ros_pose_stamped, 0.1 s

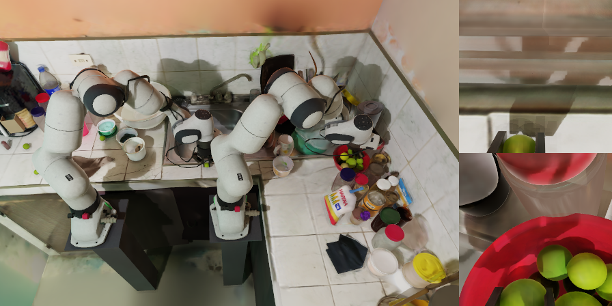R 237 -928 106, 29 -30 -91, -93 -32 -19, 33. L 255 -197 24, -1 0 -100, 0 -100 0, 25. Camera -599 -267 1189, 62 -3 -78, -5 -100 0
right_pose: {position: {x: 0.2371, y: -0.9276, z: 0.1057}, orientation: {x: 0.785, y: -0.581, z: 0.211, w: 0.036}}
right_gripper: {position: 0.0329}
left_pose: {position: {x: 0.2551, y: -0.1970, z: 0.0245}, orientation: {x: -1.000, y: -0.002, z: 0.004, w: 0.001}}
left_gripper: {position: 0.0248}

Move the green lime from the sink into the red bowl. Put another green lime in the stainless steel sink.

right_pose: {position: {x: 0.2414, y: -0.9397, z: 0.0913}, orientation: {x: 0.787, y: -0.577, z: 0.217, w: 0.037}}
right_gripper: {position: 0.0489}
left_pose: {position: {x: 0.2568, y: -0.2012, z: 0.0193}, orientation: {x: -1.000, y: -0.002, z: 0.005, w: 0.001}}
left_gripper: {position: 0.0600}
